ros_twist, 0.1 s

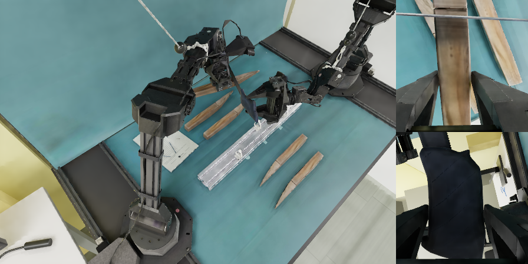R 76 29 177, 55 83 -2, -23 12 -97, 47. L 213 33 157, -7 -16 -98, -92 38 1, 27. Camera -211 496 792, 42 -37 -83, -66 -75 0

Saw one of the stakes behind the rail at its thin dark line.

right_twist: {linear: {x: 0.046, y: -0.005, z: 0.002}, angular: {x: 0.00, y: -0.02, z: -0.11}}
right_gripper: {position: 0.003}
left_twist: {linear: {x: 0.004, y: 0.005, z: 0.000}, angular: {x: -0.02, y: 0.03, z: 0.00}}
left_gripper: {position: 0.000}
